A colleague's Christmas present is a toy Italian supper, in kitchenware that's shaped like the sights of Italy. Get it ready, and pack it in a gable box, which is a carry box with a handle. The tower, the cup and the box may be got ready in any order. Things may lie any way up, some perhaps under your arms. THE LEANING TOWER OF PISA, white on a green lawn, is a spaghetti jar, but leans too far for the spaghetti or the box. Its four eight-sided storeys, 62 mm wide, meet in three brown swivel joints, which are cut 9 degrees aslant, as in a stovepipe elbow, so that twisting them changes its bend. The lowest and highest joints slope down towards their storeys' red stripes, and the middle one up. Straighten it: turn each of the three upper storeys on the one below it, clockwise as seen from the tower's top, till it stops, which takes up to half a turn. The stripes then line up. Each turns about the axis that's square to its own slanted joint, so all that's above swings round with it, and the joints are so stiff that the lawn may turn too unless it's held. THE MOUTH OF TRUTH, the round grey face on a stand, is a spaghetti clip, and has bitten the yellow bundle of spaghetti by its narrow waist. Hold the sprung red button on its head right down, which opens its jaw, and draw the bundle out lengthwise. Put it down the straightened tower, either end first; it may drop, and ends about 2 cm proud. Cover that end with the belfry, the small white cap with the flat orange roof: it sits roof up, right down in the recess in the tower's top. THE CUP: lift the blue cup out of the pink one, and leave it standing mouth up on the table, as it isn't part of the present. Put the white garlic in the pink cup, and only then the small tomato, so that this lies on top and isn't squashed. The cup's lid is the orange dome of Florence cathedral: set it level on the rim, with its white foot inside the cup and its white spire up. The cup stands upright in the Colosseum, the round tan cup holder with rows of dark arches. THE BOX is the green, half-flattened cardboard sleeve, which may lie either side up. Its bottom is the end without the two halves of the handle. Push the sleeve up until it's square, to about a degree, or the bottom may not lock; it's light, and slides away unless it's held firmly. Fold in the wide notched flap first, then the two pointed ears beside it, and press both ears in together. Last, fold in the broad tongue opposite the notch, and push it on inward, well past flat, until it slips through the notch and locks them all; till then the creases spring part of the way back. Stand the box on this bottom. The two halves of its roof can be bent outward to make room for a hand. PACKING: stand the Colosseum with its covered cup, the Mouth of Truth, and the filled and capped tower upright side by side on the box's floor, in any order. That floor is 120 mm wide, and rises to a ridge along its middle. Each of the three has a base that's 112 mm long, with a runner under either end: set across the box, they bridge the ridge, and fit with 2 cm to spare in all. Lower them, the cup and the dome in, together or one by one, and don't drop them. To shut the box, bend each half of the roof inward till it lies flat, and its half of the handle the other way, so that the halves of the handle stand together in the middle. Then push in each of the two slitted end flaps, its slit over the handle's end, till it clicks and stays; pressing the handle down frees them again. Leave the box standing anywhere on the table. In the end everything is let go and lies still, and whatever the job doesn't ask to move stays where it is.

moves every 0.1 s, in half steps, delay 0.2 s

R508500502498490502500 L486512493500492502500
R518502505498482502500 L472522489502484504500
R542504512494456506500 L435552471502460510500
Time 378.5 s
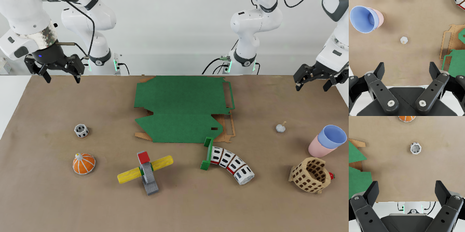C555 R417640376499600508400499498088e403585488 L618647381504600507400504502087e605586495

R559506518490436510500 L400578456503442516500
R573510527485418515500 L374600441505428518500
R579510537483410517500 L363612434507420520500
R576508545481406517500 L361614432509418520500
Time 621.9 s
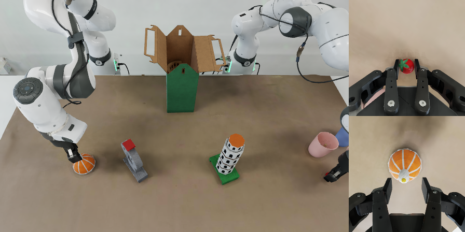C555 R418695340501600502548501412051e401600456 L658719335500600501419500442034e628624447

hold
hold
hold
hold
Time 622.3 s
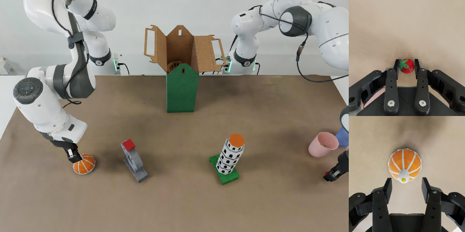C555 R418695340501600502548501412051e401600456 L658719335500600501419500441034e628623447

L500488500
L500478500
L498436510500488500490
L495398522502476500490
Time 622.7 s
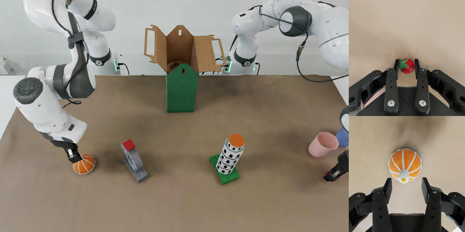C555 R418695340501600502548501412051e401600456 L658719335500600500419500441034e627622448

L490360540502460502490
L486334553502448502490
L477338577502438504490
L468350599502432504490
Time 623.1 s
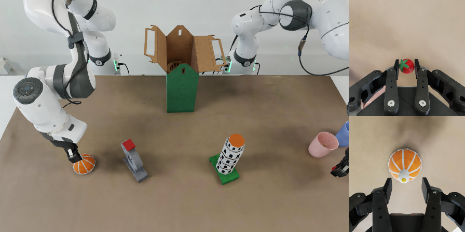C555 R418695340501600502548501412051e401600456 L659702337501600500431501428034e625615453

L459426624502434506490
L454492642502438506490
L457538624502452506490
L462554599502464506490
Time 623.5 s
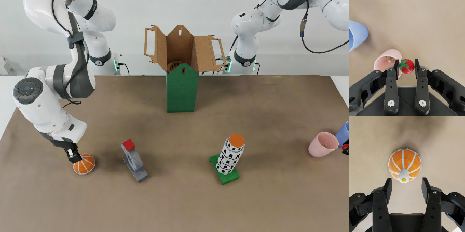C555 R418695340501600502548501412051e401600456 L657684352502600500459501409034e621602465

L470540557500480506490
L477520525498490506490
L482504503498496504490
L484496493
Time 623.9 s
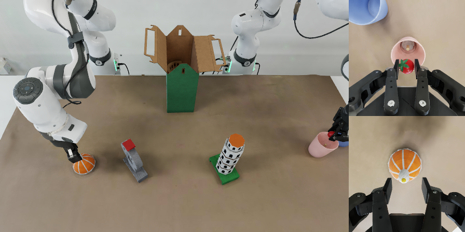C555 R418695340501600502548501412051e401600456 L654691365501600502473502404034e618595474

L484494489
L486494489
L488494492
L494496492
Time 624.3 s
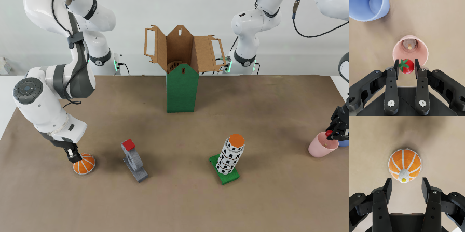C555 R418695340501600502548501412051e401600456 L653691365501600501474502403034e617595475

L498496494
L500498496
L502498496
hold
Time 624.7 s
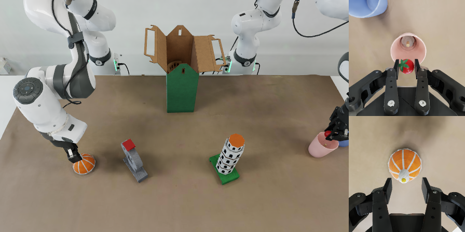C555 R418695340501600502548501412051e401600456 L652690364500600501474501403034e617595475

hold
hold
hold
hold
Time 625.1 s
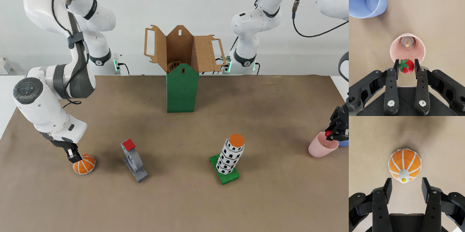C555 R418695340501600502548501412051e401600456 L652690364500600500474500403034e617595475

L500508500
L498514500
L498528500
L496540500
L496550500
L498556498
L498556498
L498554498
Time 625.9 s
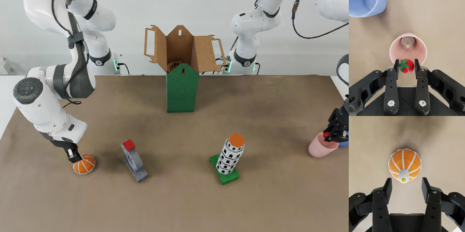C555 R418695340501600502548501412051e401600456 L652695364500600501474501403034e617595474

L498550500
L498548500
L498538500
L498532500
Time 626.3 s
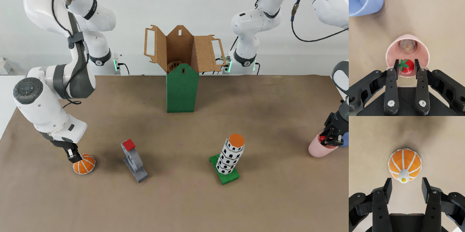C555 R418695340501600502548501412051e401600456 L651701364500600501474501403034e618596472

L498522500
L500516500
L500512500
L500512500
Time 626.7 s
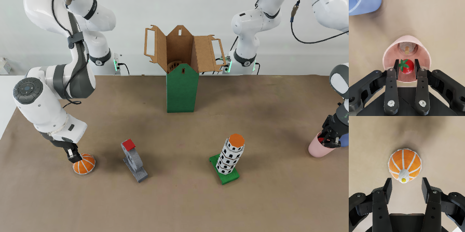C555 R418695340501600502548501412051e401600456 L651703364500600501474501403034e618597472

L498512500
L498512500
L498510500
L498508500
L500504500
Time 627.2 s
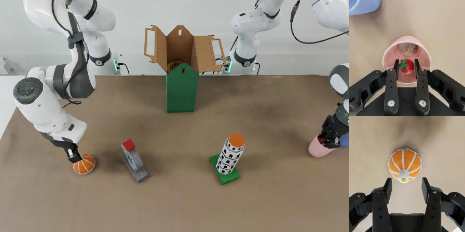C555 R418695340501600502548501412051e401600456 L651704364500600501474501403034e618597472

hold
hold
hold
hold
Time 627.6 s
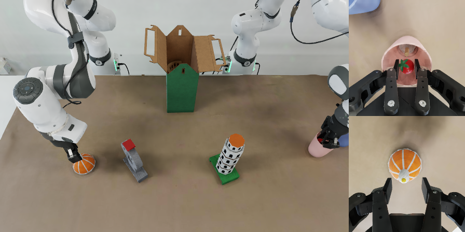C555 R418695340501600502548501412051e401600456 L651705364500600501474501403034e618597471

L504498500
L504498500500500500514
L504498500500500500505
L504498500500500500505
L504498500
L504500502
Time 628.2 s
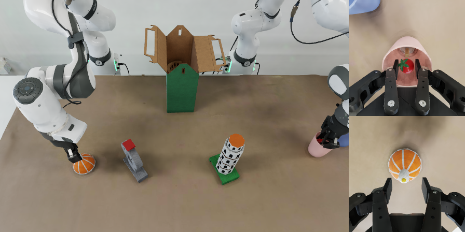C555 R418695340501600502548501412051e401600456 L651705364500600501474501403042e618597471

L504500502
L504500502
hold
hold
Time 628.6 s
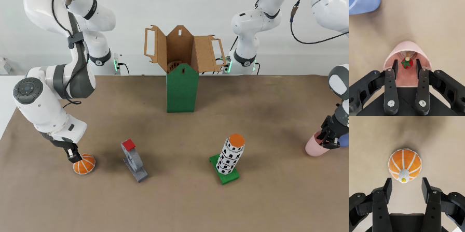C555 R418695340501600502548501412051e401600456 L652705364500600501474501403038e618597471

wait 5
L500486500
L500474500
L500438500
L498404502
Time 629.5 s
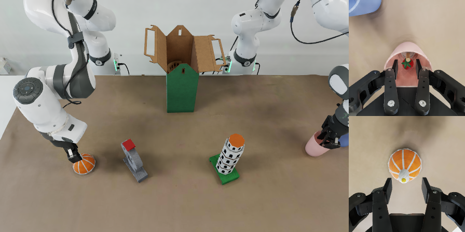C555 R418695340501600502548501412051e401600456 L652705364500600500474500403038e618597472

L495402480508510498500
L492414458514522497500
L490452444518526495500
L495492434518526493500
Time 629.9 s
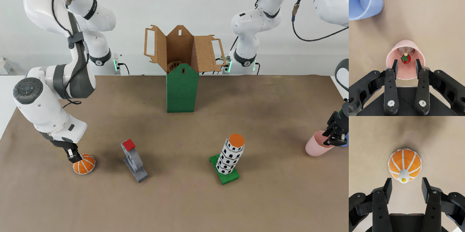C555 R418695340501600502548501412051e401600456 L651692362500600502470502405038e618597471

L500518444514518493500
L504524460510510494500
L507516478508506494500
L508502490506502496500
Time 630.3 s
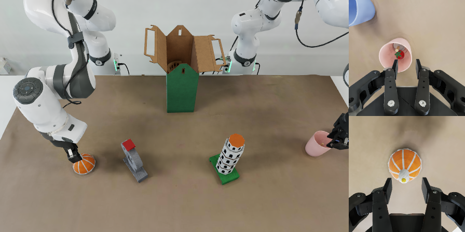C555 R418695340501600502548501412051e401600456 L650691355502600508461508408038e619601466

L508492498504502494500
L506490500504502494500
L504494500
L500498498
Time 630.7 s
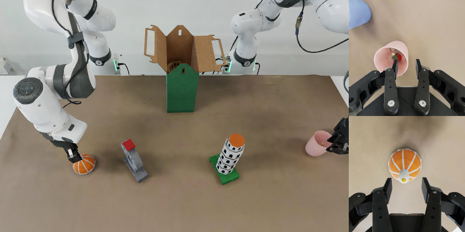C555 R418695340501600502548501412051e401600456 L651692354503600509460509409038e619603463

hold
L502506498
L502506498
L502504500
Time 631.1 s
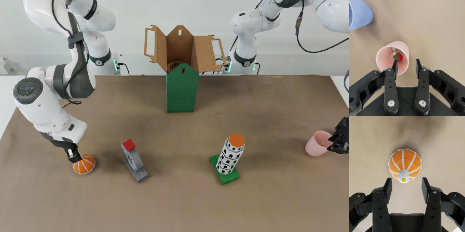C555 R418695340501600502548501412051e401600456 L650691354504599510459511410038e619604462

hold
hold
hold
hold
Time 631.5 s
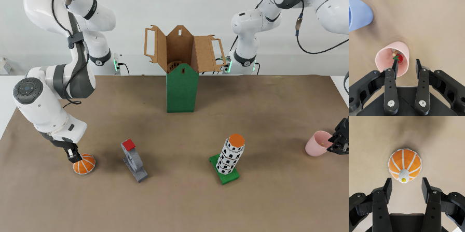C555 R418695340501600502548501412051e401600456 L651692354504599510459511410038e619604462

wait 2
L490498506
L480498509
L480498509
L484498511
L491498514
L495498514
L497498516
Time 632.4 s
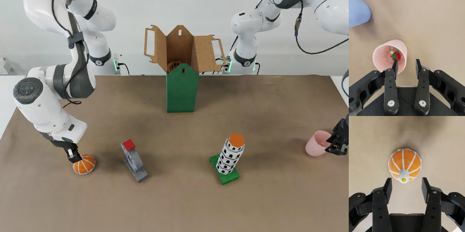C555 R418695340501600502548501412051e401600456 L649692353504599510459511410038e618604462

L497498516
L497498514
L498496512
L500496506
hold
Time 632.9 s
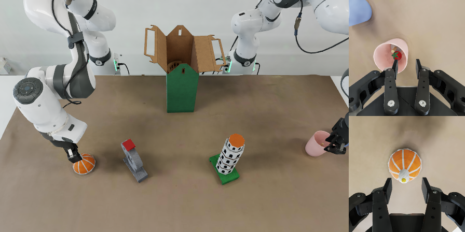C555 R418695340501600502548501412051e401600456 L648692355504599511459512409038e618603463

hold
L502502496
L500504496
L498502496
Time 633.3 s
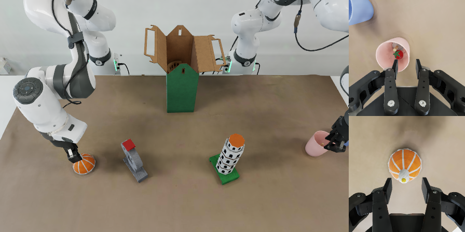C555 R418695340501600502548501412051e401600456 L648691356504599510460511409038e618602464

L498502496
L498502496
L498502496
L498502496
L498502496
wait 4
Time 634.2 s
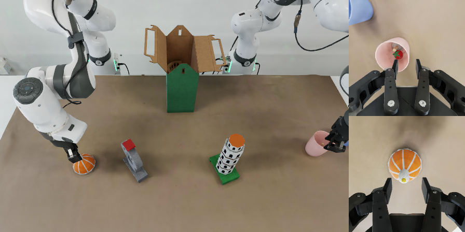C555 R418695340501600502548501412051e401600456 L648691355504599510459511409038e618602464

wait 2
L500510498
L502518498
L502540502
L502558504
L502558508
L502550510
L502528508
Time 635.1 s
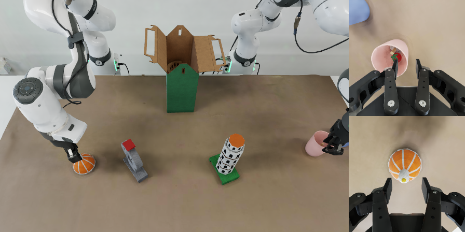C555 R418695340501600502548501412051e401600456 L648698355504599510459511409038e618603463

L502510508
L500498506
L500496506
L500496506
